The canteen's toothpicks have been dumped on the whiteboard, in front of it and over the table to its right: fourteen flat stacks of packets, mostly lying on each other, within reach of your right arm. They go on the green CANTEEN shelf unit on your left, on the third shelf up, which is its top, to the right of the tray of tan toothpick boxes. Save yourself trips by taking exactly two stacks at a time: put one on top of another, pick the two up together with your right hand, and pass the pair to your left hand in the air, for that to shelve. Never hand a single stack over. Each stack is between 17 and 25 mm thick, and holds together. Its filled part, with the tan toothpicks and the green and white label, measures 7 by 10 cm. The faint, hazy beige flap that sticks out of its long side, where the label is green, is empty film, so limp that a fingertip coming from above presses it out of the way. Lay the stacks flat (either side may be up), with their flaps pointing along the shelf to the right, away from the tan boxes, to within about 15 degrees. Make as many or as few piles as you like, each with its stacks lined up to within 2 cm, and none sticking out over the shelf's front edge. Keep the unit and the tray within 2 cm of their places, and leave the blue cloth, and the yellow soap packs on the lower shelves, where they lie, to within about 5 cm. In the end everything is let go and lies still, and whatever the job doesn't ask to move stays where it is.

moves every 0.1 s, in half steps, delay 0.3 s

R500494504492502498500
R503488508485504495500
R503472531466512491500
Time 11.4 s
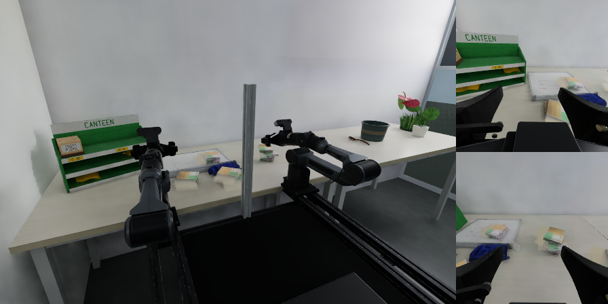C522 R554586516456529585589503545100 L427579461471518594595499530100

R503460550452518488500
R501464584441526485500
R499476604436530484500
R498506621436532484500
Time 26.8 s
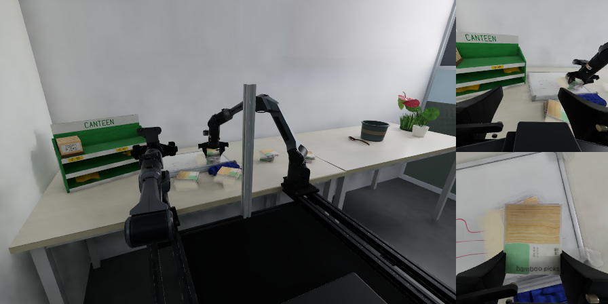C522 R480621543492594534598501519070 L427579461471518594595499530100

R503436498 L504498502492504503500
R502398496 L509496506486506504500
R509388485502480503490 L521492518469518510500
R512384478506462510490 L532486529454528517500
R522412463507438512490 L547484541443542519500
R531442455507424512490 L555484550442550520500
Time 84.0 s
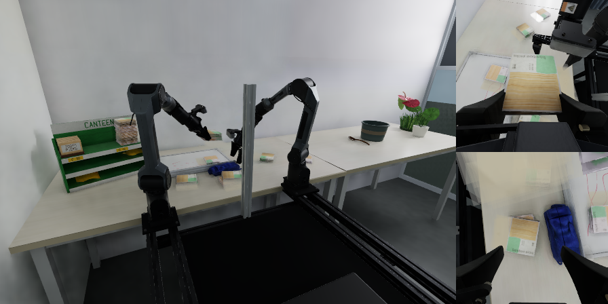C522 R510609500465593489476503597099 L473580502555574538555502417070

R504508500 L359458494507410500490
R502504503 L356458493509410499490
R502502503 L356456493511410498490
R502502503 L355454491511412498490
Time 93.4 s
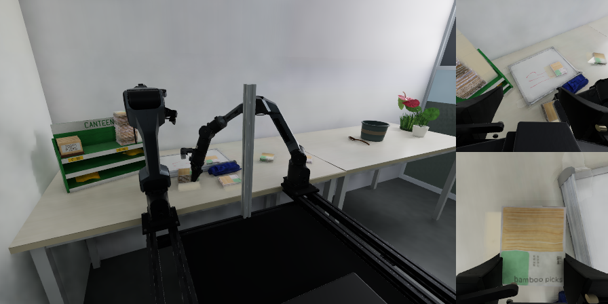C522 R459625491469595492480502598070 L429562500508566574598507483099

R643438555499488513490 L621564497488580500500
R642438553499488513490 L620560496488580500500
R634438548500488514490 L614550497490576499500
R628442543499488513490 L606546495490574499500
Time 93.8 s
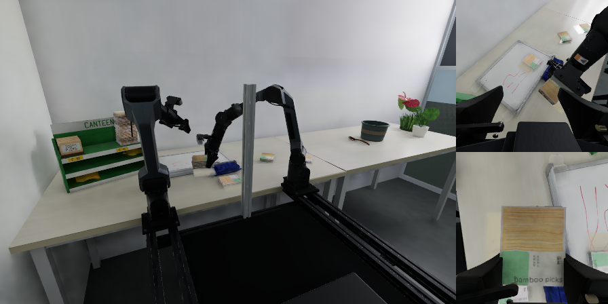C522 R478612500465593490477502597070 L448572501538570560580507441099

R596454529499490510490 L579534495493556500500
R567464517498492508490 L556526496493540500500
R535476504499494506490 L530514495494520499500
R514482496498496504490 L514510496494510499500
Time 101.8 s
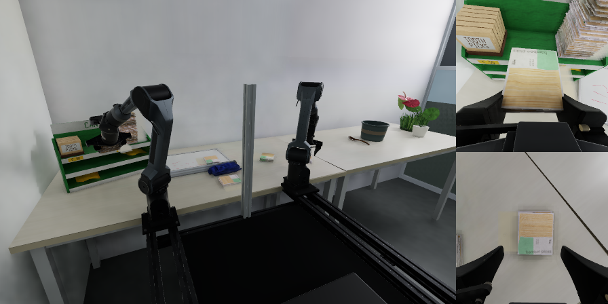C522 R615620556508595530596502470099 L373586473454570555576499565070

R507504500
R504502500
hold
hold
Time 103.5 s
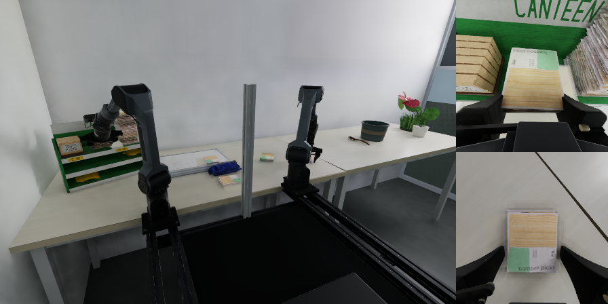C522 R617632558509595530595500470094 L353588493451567555575501566070

R494470494498500501485 L503502508502502503519
R482440490498500501485 L506500506503502501513
R471414488500498500485 L510504505
R429422474501496502485 L520496494
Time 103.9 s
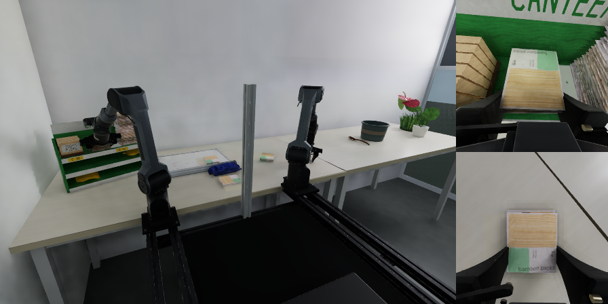C522 R617631558509595530595500469073 L349592497450566555575501567080

R389444459501494502485 L530486484
R361472443498492501492 L554462454
R354488436497492502492 L576448429497504495500
R388492450498494501492 L594454408497504495500
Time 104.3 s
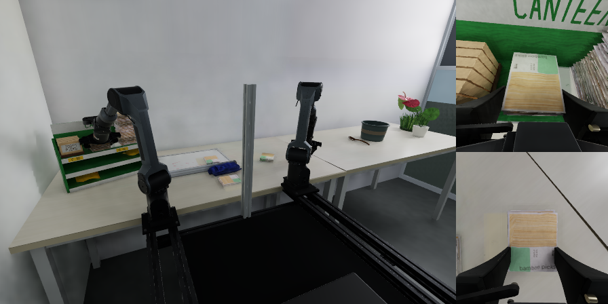C522 R611620556509595530595501470069 L349590497448564556574501567087

R422492466 L601468397496504493500
R461494482 L583488415496502493500
R483494492 L565500438497502492500
R494494494 L540510466497502492500
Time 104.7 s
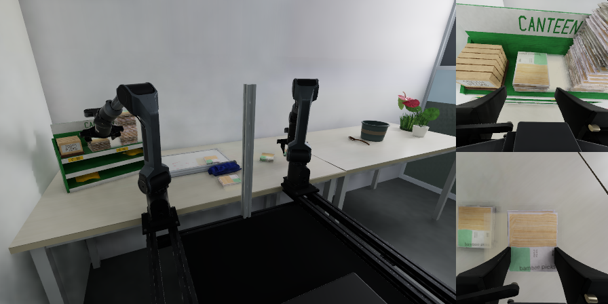C522 R590618547507595529597501474069 L359579486448563557575502566087

R498494497 L526516481497504492500
R498496497 L518518491497504492500
R498496497 L516518495496504493500
R498496497 L517516497499502494500
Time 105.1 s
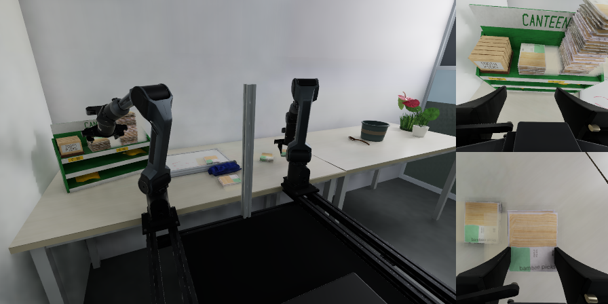C522 R587618545507595529596501474069 L367576477448564557575502567087

L517514497499502494500
L512512497
L509508499
L504504500
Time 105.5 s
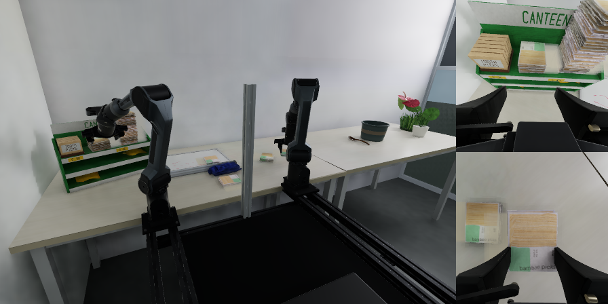C522 R587617545508595530596501474069 L368577476449565556575502566087

hold
hold
hold
R488502507
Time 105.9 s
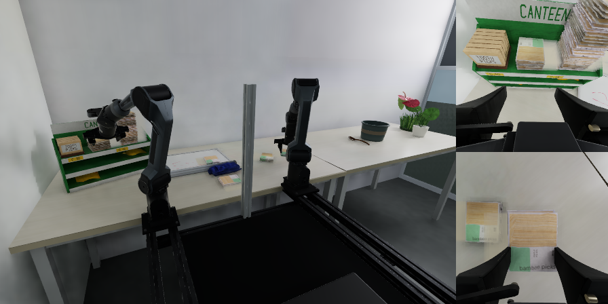C522 R587617545508595530597500474069 L369578476450566557575501566087

R478502514
R446506534503502501490
R421510552
R399512568503506501490
R387512576503508501490
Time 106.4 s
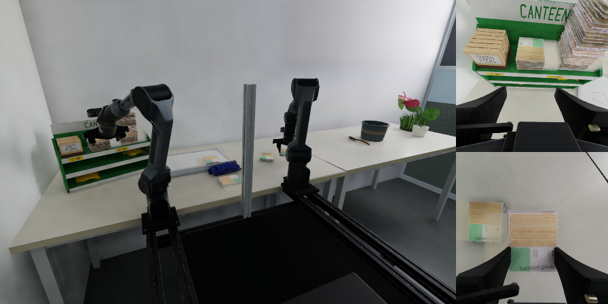C522 R584617546508595530597500474069 L369578476450566557575501566087

R402524566503508501490
R421534552502506499490
R457540529
R482536516
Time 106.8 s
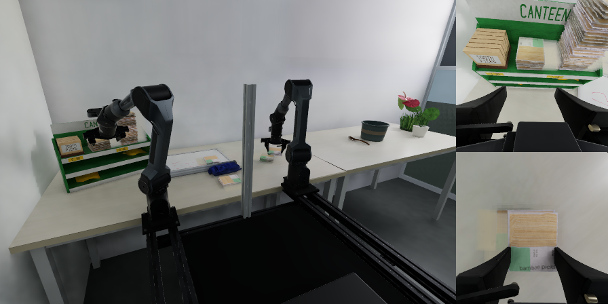C522 R567619556508595531596501473069 L369578476450566557575501566087

R495524510501502502525
R496512509501500502525
R497506507501500502516
R499506506
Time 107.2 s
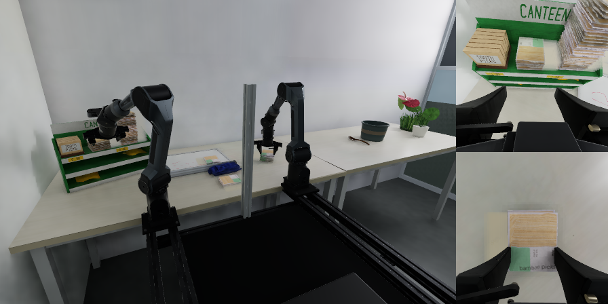C522 R560624560510595531596499471073 L369578476450566557575501566087

R498506504
R499506503
R499506503
R499510503
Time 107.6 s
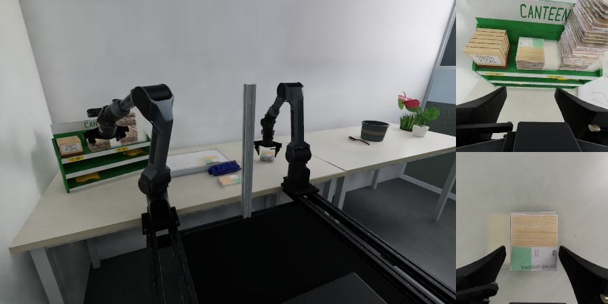C522 R560625560510594532596500471092 L369578476450566557575501566087

R498514501
R499522498502498499500
R498530497
R497530492
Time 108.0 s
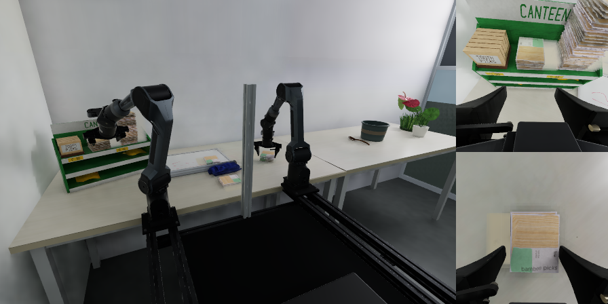C522 R560626561509594531596500471092 L369578476450566557575501566087

R498528489
R500518488500498500492
R501512490500498500492
R501508490497498499485
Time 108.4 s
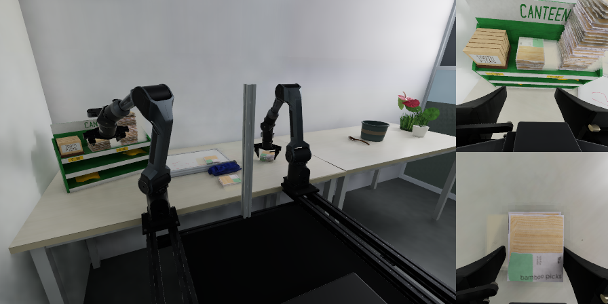C522 R560629562510594533596500471092 L369578476450566557575501566087

R502506492497500499485
R504506491496500498485
R501506490496500498485
R502506492497500499485
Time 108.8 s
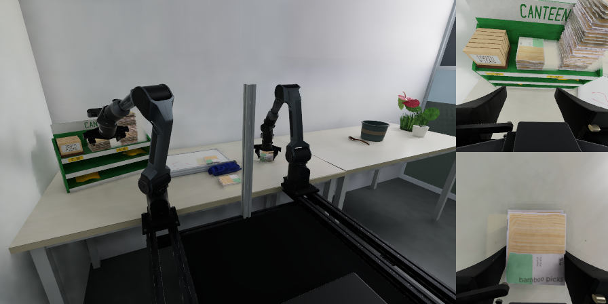C522 R559631561509594534596501472077 L369578476450566557575501566087

R504506491497500499485
R502504492497500499492
R502504492497500499492
R503504493497500499492
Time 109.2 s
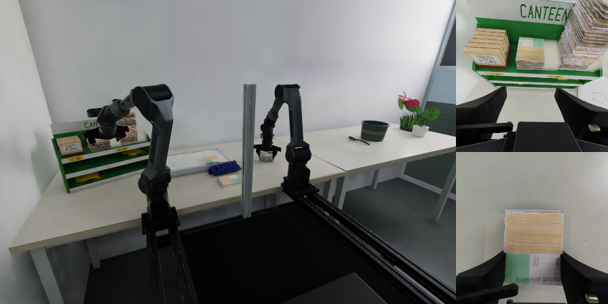C522 R559631561509594534596501472070 L369578476450566557575501566087

R503504493
R503486493
R501466494
R496432490500494500490 L515500505500508500513
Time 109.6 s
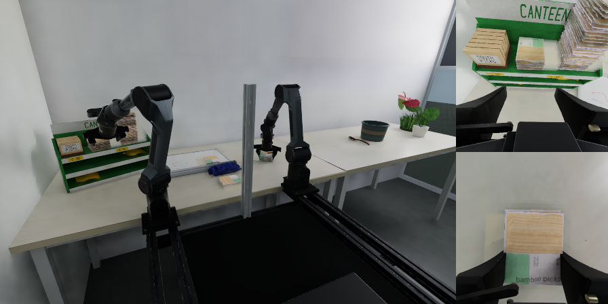C522 R559631561509594534596501472069 L369578476450566557575501566087

R490398495504488500490 L529502508498516501513
R463394486509462504490 L571506519497540499507
R439408474512438504490 L605508529497558499500
R422430462513420506490 L635510538496572500500
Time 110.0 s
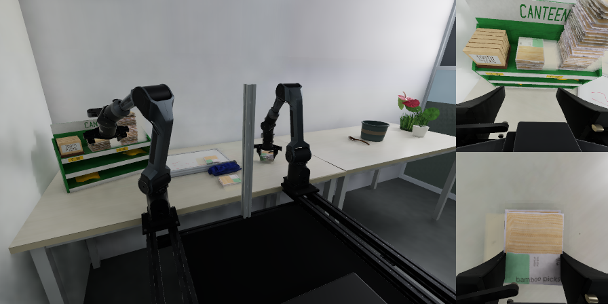C522 R560627557510595530596499473069 L370578476451566557576501565096

R417446450513412506490 L649508541496580500500
R414450450514410508490 L654508543496582500500
R409450453516408511490 L656508542497584499500
R409448456517408513490 L659508540497584499500
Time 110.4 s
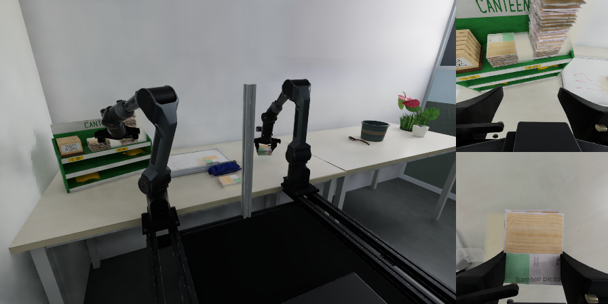C522 R552617549498595530600500506069 L386579480469567568592502540099

R410448455517410513490 L658508538497584499500
R412448449516410511490 L657508536497582499500
R414450445515410509490 L656510534497582499500
R413450444515410509490 L653508537497582499500
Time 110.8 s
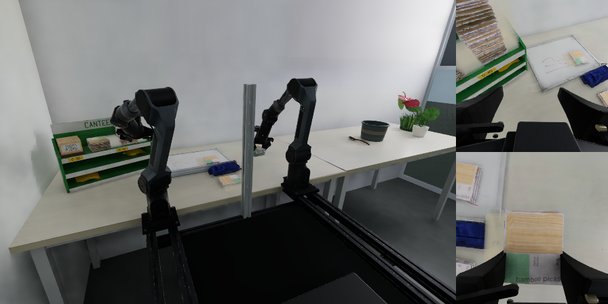C522 R539613538478594525583505555069 L410580486501568573600504496099

R413448444514410510490 L650504536497582499500
R409444446515410512490 L650502536497582499500
R409444446513410513490 L650502536497582499500
R414448445513414513490 L645502532498580501500
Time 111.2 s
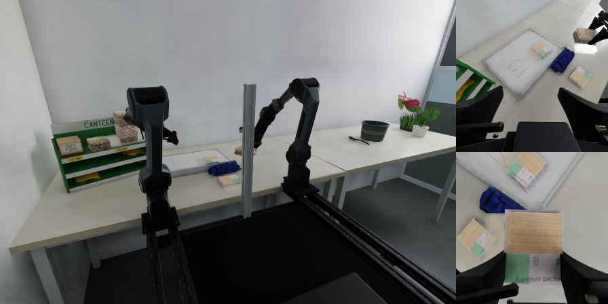C522 R526610526464593511545507589069 L436582492532570564588504452099

R419454447512416511490 L638504529498576501500
R435462460508436509490 L606504519498560501500
R449466475507454507490 L576504512498544501500
R467472492505478508490 L541502505498526501500
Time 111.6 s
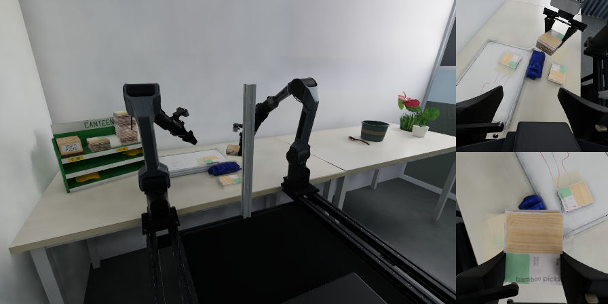C522 R514604515458591494496504600069 L459583498556571543559503419099

R479476504504490507490 L520502502500516500500
R485478510506498506490 L509500499499508498500
R486478511506500506490 L506500499499506498500
R485478514506502506490 L507500500
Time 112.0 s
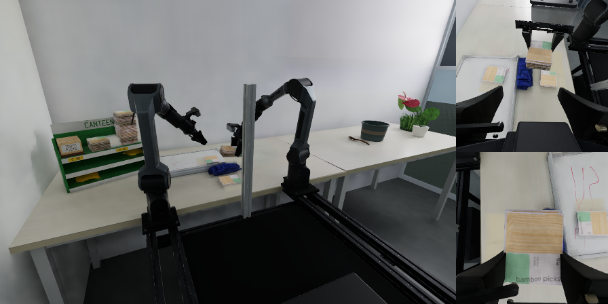C522 R508602509459590484470503595069 L471583500563572529540502408099

R486478516506502506490 L507500500
R489480512503502505490 L504500500
R494486509
R498492504
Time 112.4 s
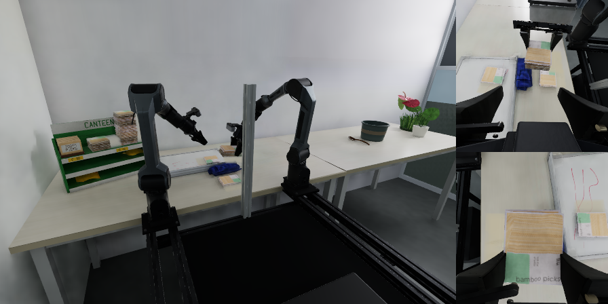C522 R507602509459590484469503595069 L471584500564572528539502408099

R500496500
hold
hold
L515504505500502500500
